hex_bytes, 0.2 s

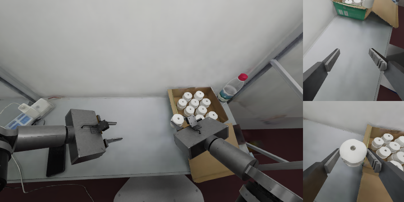R 126 423 179, -35 63 69, 90 2 43, 47. L -118 431 137, 59 74 31, 46 0 -89, 59. Camera 584, 3 84 54, 100 -4 0

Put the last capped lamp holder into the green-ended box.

839A4F8436A280D9488BF8008008008008008003E5
